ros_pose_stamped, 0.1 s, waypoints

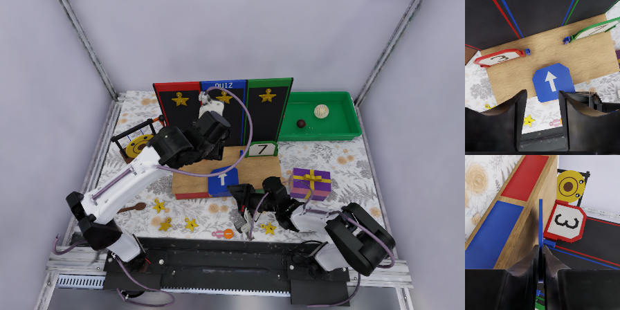R 230 -3 117, 16 92 -35, 5 34 94, 5. L 287 55 307, 71 -14 -69, -18 -98 1, 42. Camera -148 -20 999, 51 1 -86, 4 -100 1
right_pose: {position: {x: 0.2301, y: -0.0027, z: 0.1166}, orientation: {x: 0.067, y: 0.818, z: 0.569, w: 0.053}}
right_gripper: {position: 0.0050}
left_pose: {position: {x: 0.2870, y: 0.0555, z: 0.3072}, orientation: {x: 0.916, y: -0.082, z: 0.390, w: 0.041}}
left_gripper: {position: 0.0420}

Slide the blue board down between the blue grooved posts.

right_pose: {position: {x: 0.2251, y: -0.0029, z: 0.1316}, orientation: {x: 0.069, y: 0.821, z: 0.565, w: 0.048}}
right_gripper: {position: 0.0000}
left_pose: {position: {x: 0.2869, y: 0.0548, z: 0.3071}, orientation: {x: 0.916, y: -0.083, z: 0.391, w: 0.042}}
left_gripper: {position: 0.0421}
